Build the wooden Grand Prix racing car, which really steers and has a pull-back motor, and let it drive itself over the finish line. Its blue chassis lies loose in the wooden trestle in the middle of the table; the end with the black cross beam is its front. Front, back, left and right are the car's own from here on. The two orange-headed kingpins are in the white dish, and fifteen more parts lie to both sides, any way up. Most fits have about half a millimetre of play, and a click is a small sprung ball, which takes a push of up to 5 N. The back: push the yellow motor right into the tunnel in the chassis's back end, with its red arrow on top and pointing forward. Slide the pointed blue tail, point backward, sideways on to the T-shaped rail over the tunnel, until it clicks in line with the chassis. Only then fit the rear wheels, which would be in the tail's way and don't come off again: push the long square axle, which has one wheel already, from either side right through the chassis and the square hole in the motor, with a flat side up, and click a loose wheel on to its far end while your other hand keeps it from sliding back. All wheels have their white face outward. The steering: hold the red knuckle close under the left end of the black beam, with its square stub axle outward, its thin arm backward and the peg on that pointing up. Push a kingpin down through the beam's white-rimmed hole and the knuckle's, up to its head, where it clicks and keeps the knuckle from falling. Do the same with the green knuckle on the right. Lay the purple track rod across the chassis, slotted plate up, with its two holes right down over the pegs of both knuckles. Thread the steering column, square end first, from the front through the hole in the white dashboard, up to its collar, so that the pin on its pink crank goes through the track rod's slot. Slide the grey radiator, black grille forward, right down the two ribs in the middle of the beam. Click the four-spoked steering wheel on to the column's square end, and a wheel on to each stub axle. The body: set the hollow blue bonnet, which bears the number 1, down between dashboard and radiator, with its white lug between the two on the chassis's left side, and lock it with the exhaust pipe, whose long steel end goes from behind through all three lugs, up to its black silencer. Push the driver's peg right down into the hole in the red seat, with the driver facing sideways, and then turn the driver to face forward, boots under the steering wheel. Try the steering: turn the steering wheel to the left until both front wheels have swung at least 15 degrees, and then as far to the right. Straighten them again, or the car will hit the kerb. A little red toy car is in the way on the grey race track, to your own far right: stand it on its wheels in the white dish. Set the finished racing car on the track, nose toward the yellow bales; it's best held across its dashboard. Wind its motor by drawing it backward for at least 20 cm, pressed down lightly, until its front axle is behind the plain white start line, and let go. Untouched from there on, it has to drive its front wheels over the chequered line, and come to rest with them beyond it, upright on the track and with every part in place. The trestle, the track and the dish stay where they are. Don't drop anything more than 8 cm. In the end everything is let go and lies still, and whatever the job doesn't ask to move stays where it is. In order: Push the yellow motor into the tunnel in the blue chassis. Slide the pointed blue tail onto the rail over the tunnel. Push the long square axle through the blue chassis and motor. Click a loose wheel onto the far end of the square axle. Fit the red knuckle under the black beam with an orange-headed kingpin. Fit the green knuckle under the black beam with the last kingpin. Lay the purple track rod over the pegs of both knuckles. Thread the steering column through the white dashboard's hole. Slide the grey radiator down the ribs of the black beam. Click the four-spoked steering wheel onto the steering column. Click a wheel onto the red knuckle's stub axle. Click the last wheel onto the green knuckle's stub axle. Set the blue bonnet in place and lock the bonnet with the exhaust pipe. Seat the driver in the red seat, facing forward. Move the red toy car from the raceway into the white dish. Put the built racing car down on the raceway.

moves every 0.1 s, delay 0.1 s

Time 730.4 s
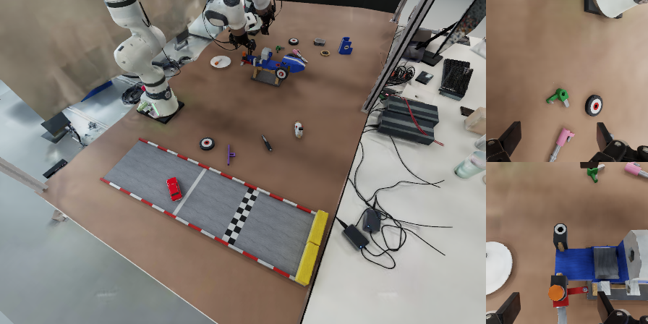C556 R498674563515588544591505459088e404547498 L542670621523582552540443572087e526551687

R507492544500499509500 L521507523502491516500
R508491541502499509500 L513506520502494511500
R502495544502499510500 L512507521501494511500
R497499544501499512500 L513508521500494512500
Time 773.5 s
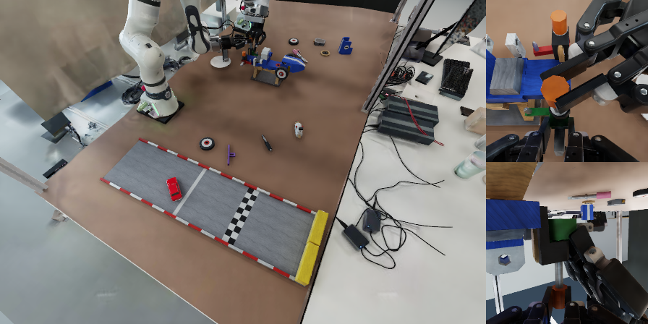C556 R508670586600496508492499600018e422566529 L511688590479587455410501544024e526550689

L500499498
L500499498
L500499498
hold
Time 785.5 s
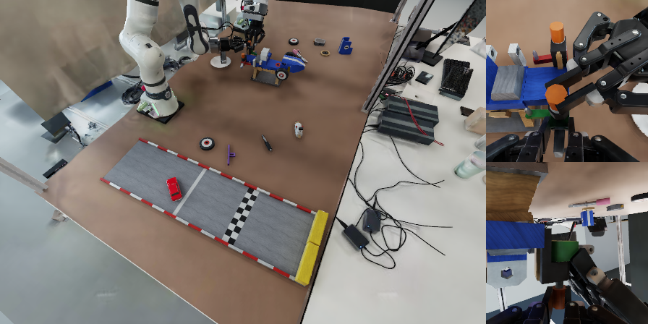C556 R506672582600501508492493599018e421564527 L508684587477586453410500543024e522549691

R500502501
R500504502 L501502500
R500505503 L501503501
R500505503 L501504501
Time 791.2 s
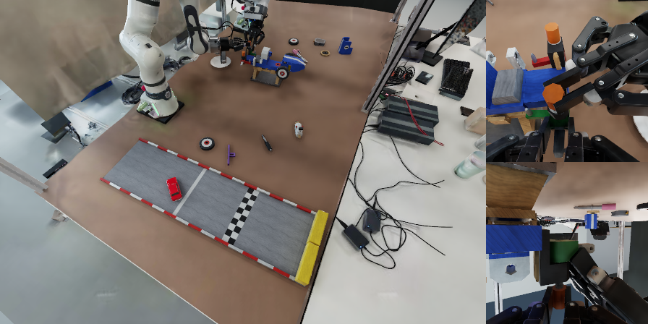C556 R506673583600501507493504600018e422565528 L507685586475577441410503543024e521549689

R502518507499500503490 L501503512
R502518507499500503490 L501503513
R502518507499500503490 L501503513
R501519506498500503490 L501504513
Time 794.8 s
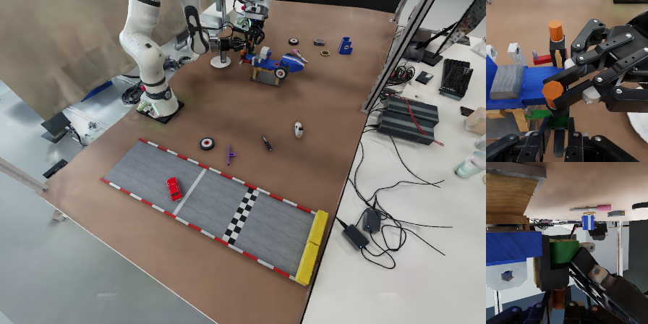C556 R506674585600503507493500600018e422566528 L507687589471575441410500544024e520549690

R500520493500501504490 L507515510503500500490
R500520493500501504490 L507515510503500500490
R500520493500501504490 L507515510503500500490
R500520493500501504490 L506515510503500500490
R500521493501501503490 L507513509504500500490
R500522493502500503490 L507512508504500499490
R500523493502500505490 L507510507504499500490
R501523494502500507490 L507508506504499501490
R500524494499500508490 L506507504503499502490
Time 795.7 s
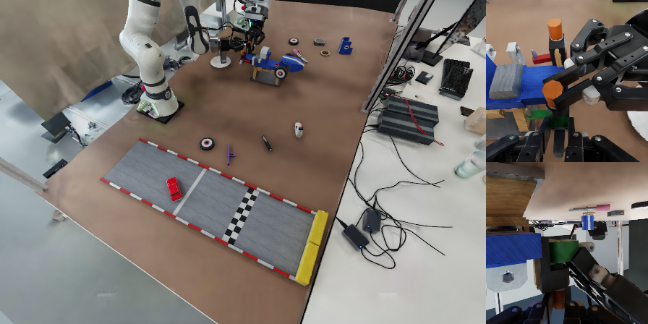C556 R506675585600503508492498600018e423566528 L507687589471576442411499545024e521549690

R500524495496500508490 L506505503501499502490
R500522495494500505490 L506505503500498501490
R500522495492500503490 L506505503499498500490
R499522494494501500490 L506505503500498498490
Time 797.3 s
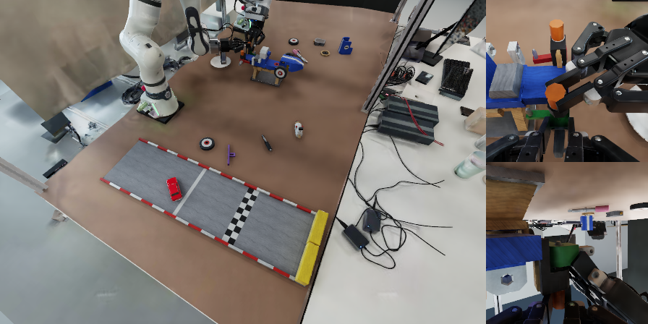C556 R506676586600502508492498600018e423567529 L507687589470576443411498545024e521549690

R501520493498501504490 L507504501
R501520493498501504490 L507504502
R501520493498501504490 L507504502
R501520493498501504490 L507504501
R501520493498501504490 L507504502
R501520492499501504490 L507503499501499498490
R502521492500501503490 L508501497502499498490
R503522492500501505490 L509500494503499499490
R504523492501501507490 L510499492503498501490
R505524492499501507490 L510498490501498502490
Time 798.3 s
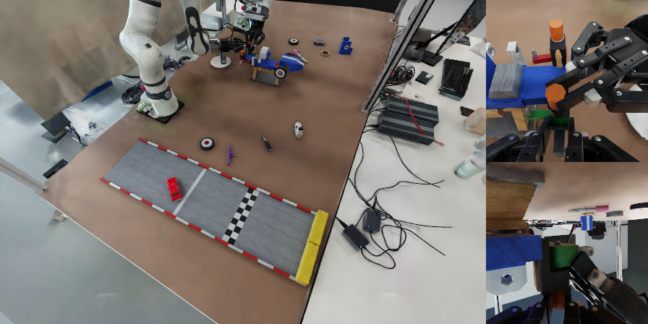C556 R506676586600502508492498600018e423567529 L507687589470577444411498546024e521549690

R505524492497501508490 L511497488498497502490
R505524493495501506490 L511496488496497501490
R505523493494501504490 L511496488495497499490
R504523492495501502490 L511496488496498498490
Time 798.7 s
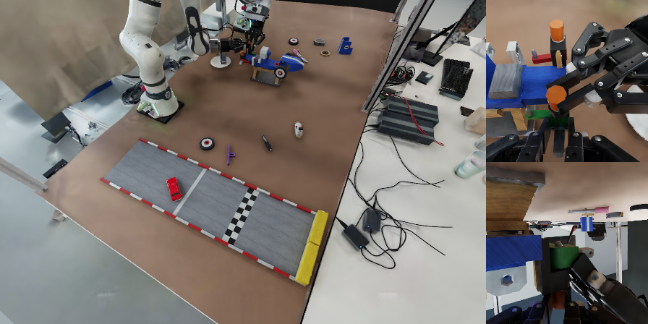C556 R506676586600503508492499600018e423567529 L507687589469577444411498545024e521549690

R504523492496501500490 L510496488497498496490
R504523492499501500490 L510496488500498497490
R504524491502501500490 L510496488502497497490
R504524491502501503490 L510497488502497499490
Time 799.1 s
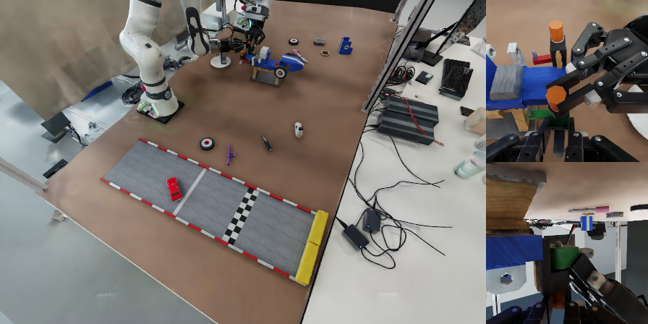C556 R506676586600501509491500600018e424567530 L507687589470578444411499546024e521549690

R505524491502501505490 L510497488501497501490
R505524492499501506490 L510497488499497502490
R505524492498501505490 L510497488498497501490
R505524492498501505490 L510497488498497501490
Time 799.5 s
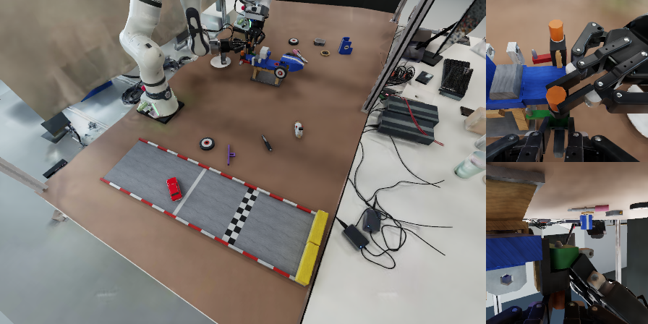C556 R506676586600501509491499600018e424568530 L507687589471578445411499546024e521549690

R505524492498501505490 L510497488498497501490
R505524492498501505490 L510497488498497501490
R505524492498501505490 L510497488498497501490
R505524492498501505490 L510497488498497501490
R505524492498501505490 L510497488498497501490
R505524492498501505490 L510497488498497501490
R505524492498501505490 L510497488498497501490
R504524492499501505490 L509495487499497501490
R504525492500501504490 L509493485499497500490
R503526492500501506490 L509491484500497502490
R503526492500501507490 L509489483500497503490
R503527493499501508490 L509487482498497503490
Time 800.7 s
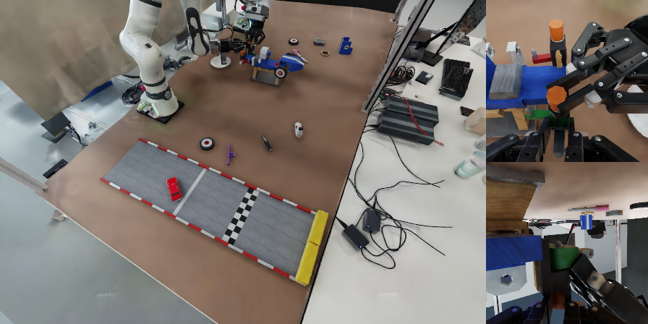C556 R506676586600501509491498600018e424568530 L507687589470579446411498546024e521549690

R502528494497501508490 L508484482495497504490
R501528494495501507490 L507484482494497502490
R500528494494501505490 L507484482493497500490
R500528494495501504490 L507484482493497498490
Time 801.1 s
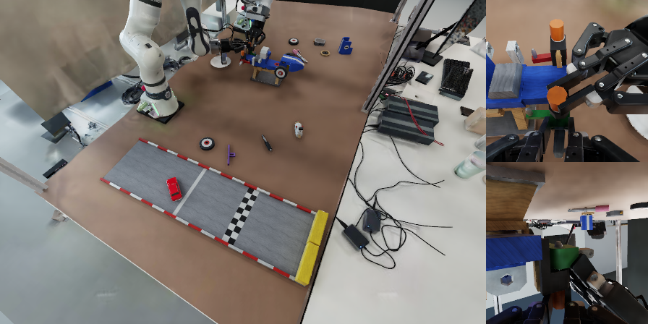C556 R506676586600502508492499600018e424567529 L508687589469578446411497546024e521549690

R500528494496501502490 L506484482495497496490
R500528494498501503490 L506484482497497497490
R500528494500501503490 L506484481499497498490
R500528494499501505490 L506485482498497500490
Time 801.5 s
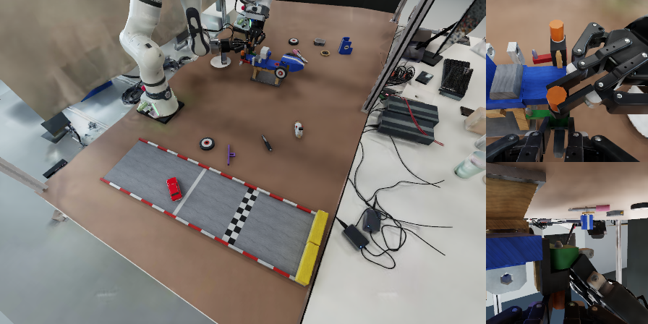C556 R506676586600501508492499600018e424568530 L508686589470579446411498546024e521549690

R500528494499501505490 L506485482497497501490
R500528494498501505490 L506485482496497501490
R500528494498501505490 L506485482496497501490
R500528494498501505490 L506485482496497501490
R500528494498501505490 L506485482496497501490
R500528494498501505490 L506485482496497501490
R500528494498501505490 L506485482496497501490
R500528494498501505490 L506485482496497501490
R500528494498501505490 L506485482496497501490
R500530494499501505490 L504484481498497500490
R500531493500501505490 L503482480499497499490
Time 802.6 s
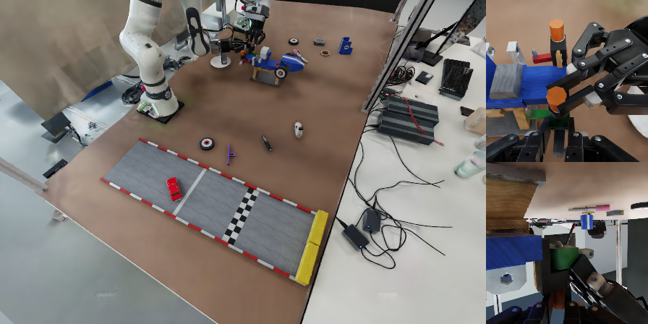C556 R506676586600501508492499600018e424568530 L508686589471579446411498545024e521549691

R500532493500501506490 L502481480499498501490
R500533493500501507490 L500479479499497504490
R500534493499501507490 L499477480495497505490
R500535493497501508490 L498475480492497505490
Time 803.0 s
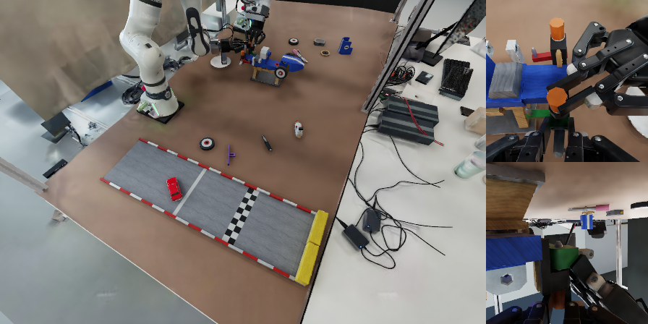C556 R506676585600501508492498600018e424568530 L508686589470580449411496545024e521549691

R500535493496501507490 L497475480490498503490
R499535493495501506490 L497474481488499500490
R499535493496501505490 L496475480490499497490
R499535493497501503490 L495476480492500494490
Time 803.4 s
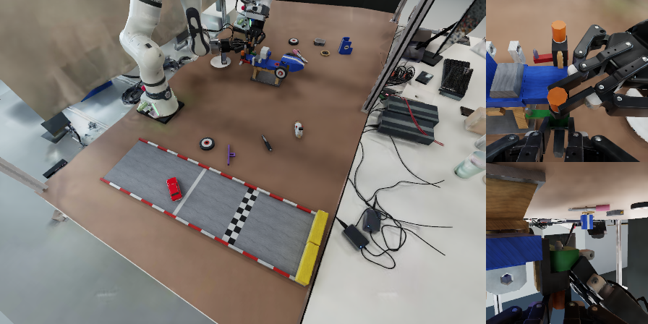C556 R507676586600501508492499600018e424568530 L508686589470578445410497544024e521549691

R499536493499501504490 L495478479496500495490
R499536493500501504490 L495479478500499496490
R499537493500501506490 L495479478501499500490
R499537493500501507490 L496480478501499503490
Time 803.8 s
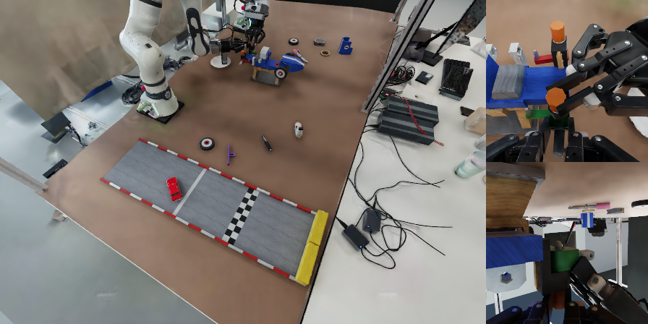C556 R507676586600500508492499600018e424568530 L508685589473581448410499544024e520548691

R499537493499501508490 L496480478497499505490
R499537493498501508490 L497479479493499506490
R499537493498501508490 L496479479492499504490
R499537493497501507490 L496479479491499501490
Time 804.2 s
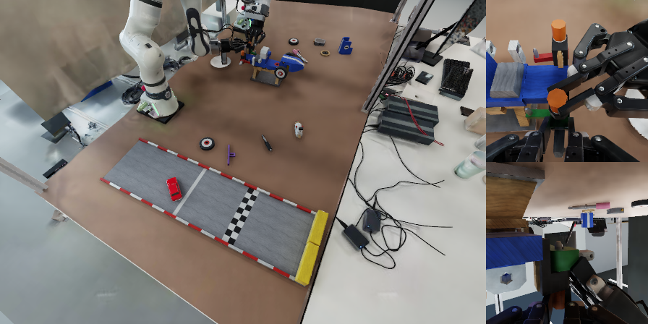C556 R507676586600500508492498600018e424568530 L508685589471581449410496544024e520548692

R499537493497501507490 L496479479492499500490
R499537493497501507490 L496479479493500500490
R499537493498501507490 L496479479493500500490
R499537493498501507490 L496479479494500500490
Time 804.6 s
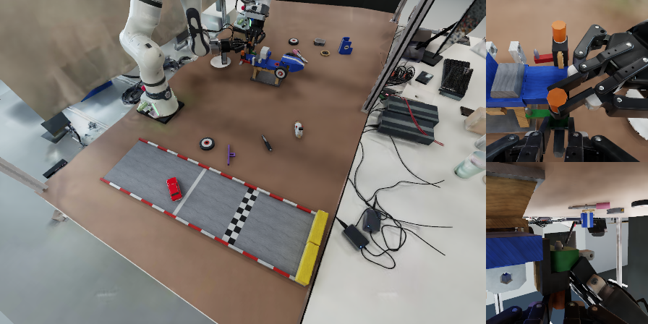C556 R507676586600500508492499600018e424568530 L508685589471580447410497544024e520548692

R499537493498501507490 L496479479494500500490
R499537493498501507490 L496479479494499501490
R499537493498501507490 L496479479494499501490
R499538493498501507490 L496480479494499501490
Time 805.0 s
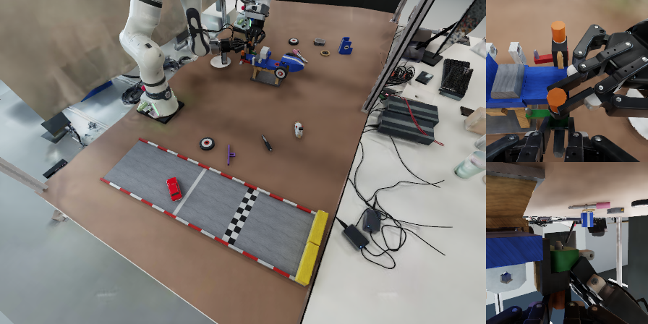C556 R507675586600499508492499600018e424568530 L508685589472580447410498544024e520548692

R498538493498501507490 L495480479495499501490
R498539493498501508490 L495481479495500501490
R498539493498501508490 L495481479495500501490
R499535494498500507490 L495483480495500501490
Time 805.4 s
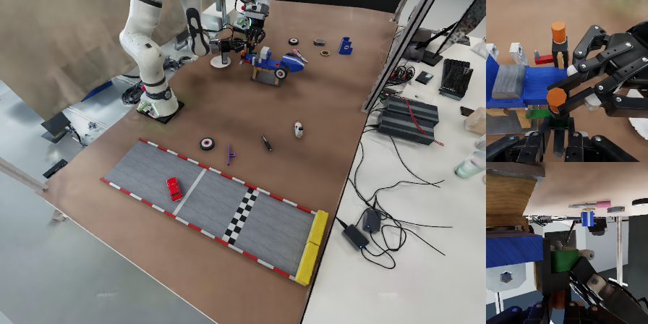C556 R507675585600499508492499600018e424568530 L508685589472580446410498544024e520548692

R499532494498500507490 L495485480496500501490
R499528495498500506490 L496487481496500501490
R500525495498500506490 L496489482496500501490
R500521496498500505490 L496491482496500501490
R501518496498500505490 L496493483497501501490
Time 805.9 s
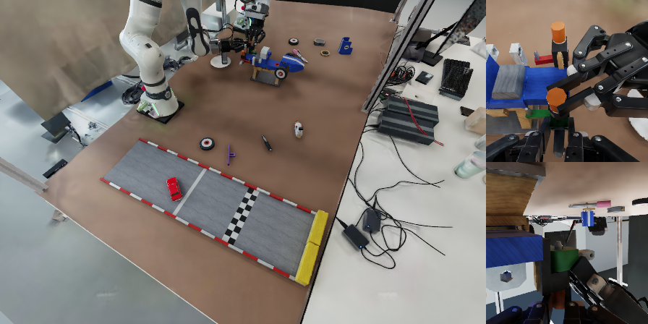C556 R507675585600499508492499600018e424568530 L508685589472579446410498544024e520548692

R502515497499500504490 L497495484
R502512498499500504490 L497497485
R502515499499500504490 L497501487
R502517500499500504490 L496505489
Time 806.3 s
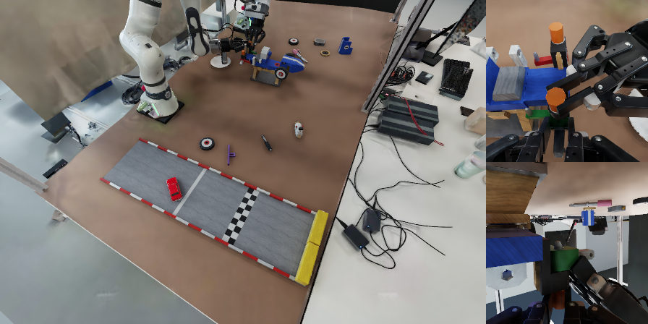C556 R507674585600499508492499600018e424567529 L508684588472579445410499544024e520548692

R502519500499500504490 L496508490
R502521500499500504490 L496510491
R503521500499500504490 L496510492
R503522501500500504490 L497512494
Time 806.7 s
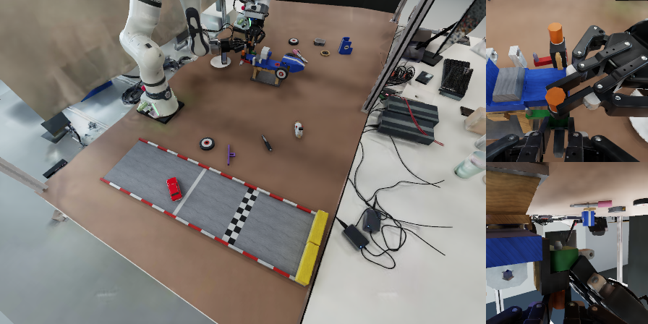C556 R506675584600499508492499600018e424567529 L507685588472578443410500544024e521549691

R504523502500500504490 L497514495
R504522502500500504490 L497514496
R504521502500500504490 L498513496
R504520502500500503490 L498512497
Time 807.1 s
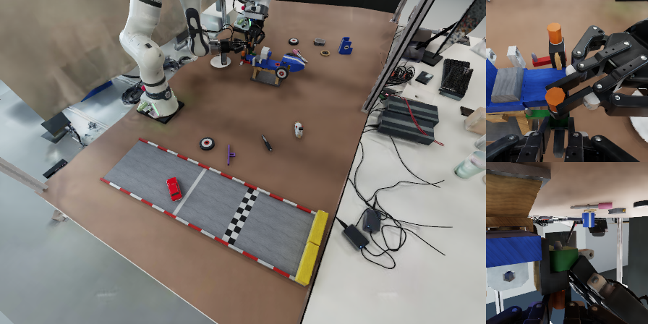C556 R506676584600499508492500600018e424568530 L507686587472577443410501544024e522549690

R505519503500500503490 L498511497502500502490
R505519503500500503490 L498511497503500502490
R505519503500500503490 L498511497503500502490
R505519503500500503490 L498511497503500502490
R505519503500500503490 L498511497503500502490
R505519503500500503490 L498511497503500502490
R505518503500500503490 L497509497502500502514
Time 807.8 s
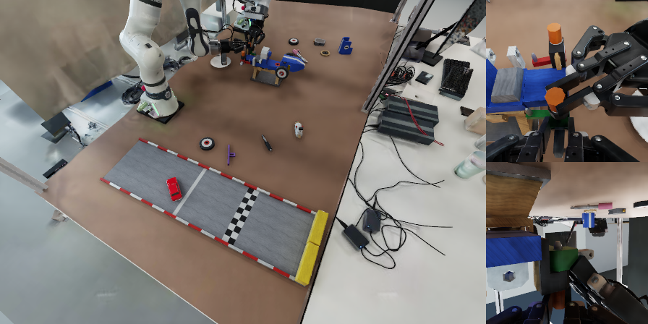C556 R506676584600499508492500600018e424568530 L507686587472577443410501544024e522549690

R505518502500500503490 L497508496502500501514
R505517502500500503490 L496506496502500501514
R505515502 L495509502503500501508
R505514502500500503490 L492512505503501502500
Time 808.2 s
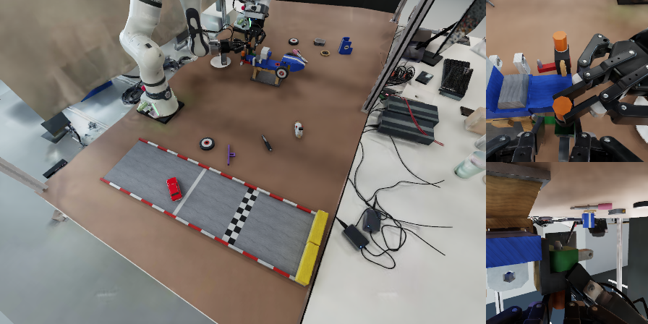C556 R506676584600500508492500600018e424568530 L508684585473576441410502544038e522549690

R506513502500500503490 L492512505503501502500
R506513502500500503490 L492512505503501502500
R506513502500500503490 L492512505503501502500
R506513502500500503490 L492512505503501502500
R506513502500500503490 L492512505503501502500
R506513502500500503490 L492512505503501502500
R506513502500500503490 L492512505503501502500
R506513502500500503490 L492512505503501502500
R506513502500500503490 L492512505503501502500
R506513502500500503490 L492511505503501501500
R506513502 L493510505503501501500
R506513502 L495509505
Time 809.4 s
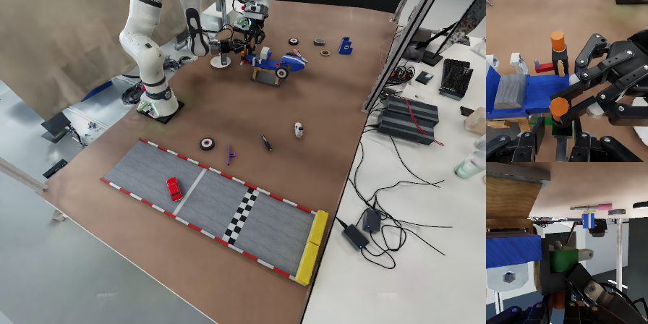C556 R506676584600500508492500600018e424568530 L506685585472577442410500544038e523550689

R506511501 L499508504
R506510501 L502506504
R506509500 L504505504
R506509500 L505503504
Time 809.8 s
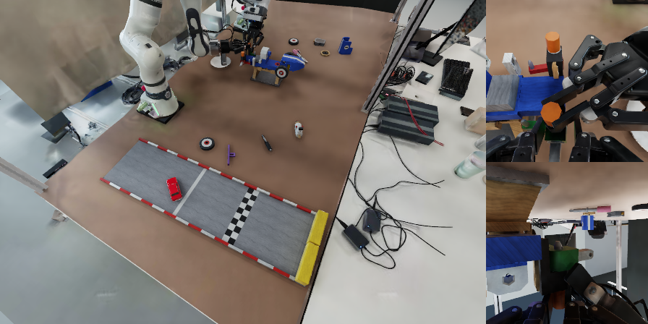C556 R506677585600501508492500600018e424568530 L505686585471577443410498544038e524550687

R506509500 L505503504
R506509499 L505502504
R505509499 L503502504
R505508498 L502501503
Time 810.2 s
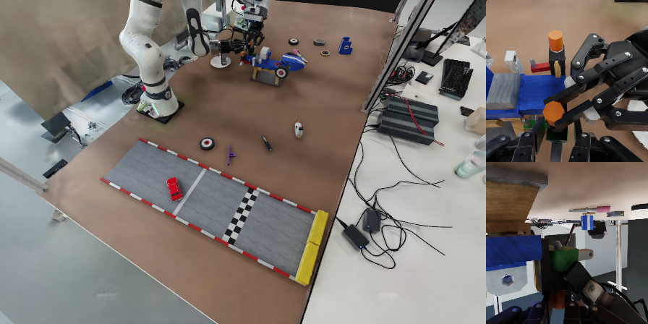C556 R506677585600501508492500600018e424568530 L506687586471577444410499544038e524550687

R505508498 L501501503
R505508498 L500501503
R505508498 L500501503
R505508498 L500501503
R505508498 L500501503
R505508498 L500500502
R505508498
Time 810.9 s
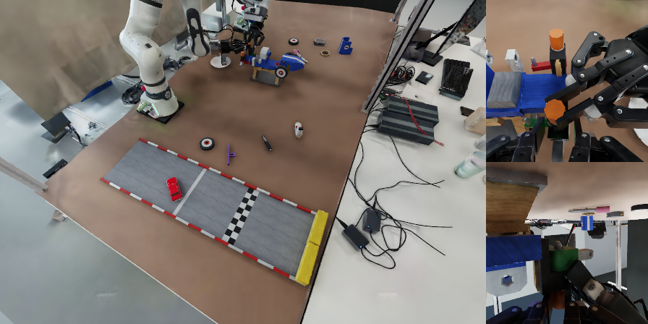C556 R506677585600501508492500600018e424568530 L506687586472578444410499545038e524550687

R505508497
R505507497
R505507497
R502505499
R500503501500500500490
R500503501500500500517
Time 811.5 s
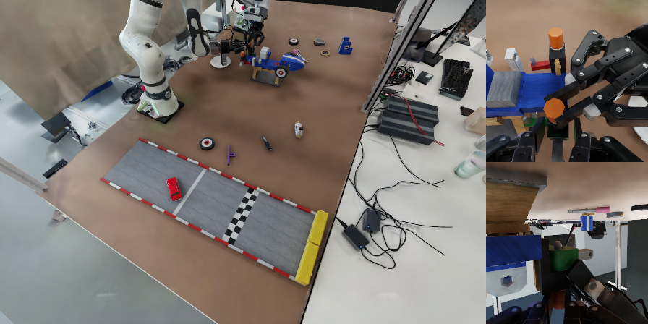C556 R506677585600501509491500600018e425568530 L506687586472578444411500545038e524550687

R500502500500500500517
R500501500500500500517
R500499501500500499510 L500498499
R500495502 L500496496
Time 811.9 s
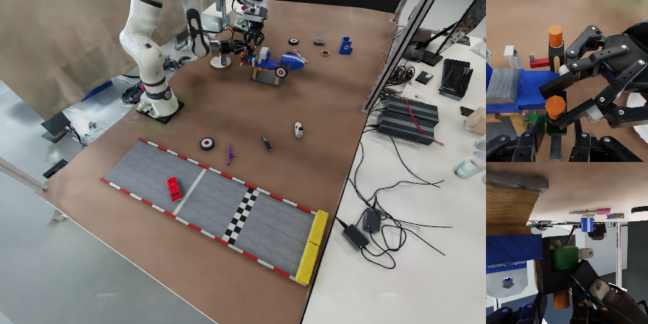C556 R506678585600502508492500600035e425569530 L506688587472578445411499545038e524550687

R500493502 L500495495
R500492502 L500496495
R500490502 L500496495
R499490502 L500496495
R499490502 L499496496
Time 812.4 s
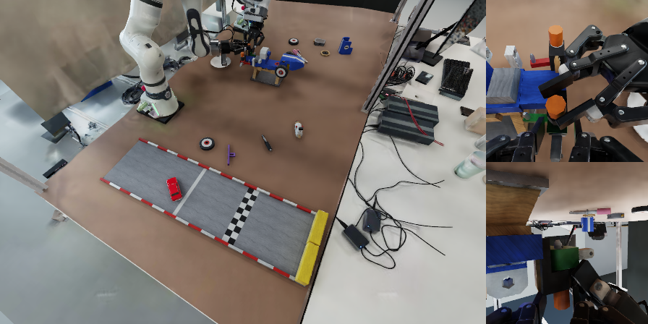C556 R507678585600502508492500600034e425568530 L506687587472578445411500545038e524550687

R498491502 L499497496
R498492503 L498498496
R498492503 L498498496
R498492503 L498498496
R498492503 L498498496
R498492503 L498498496
R483490502 L502486505
R469488501 L507475513
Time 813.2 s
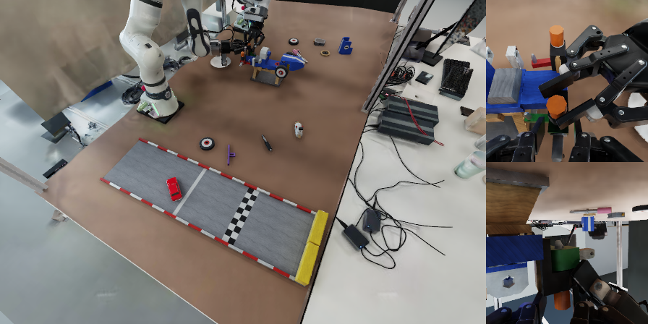C556 R507677585600502508492499600034e424568530 L506687587472578445410499544038e521549690

R462488500 L508470516
R451477494501501498540 L518460521496504499540
R445466487503502496540 L526453524493508496540
R453456476507506492540 L526458518491513496540
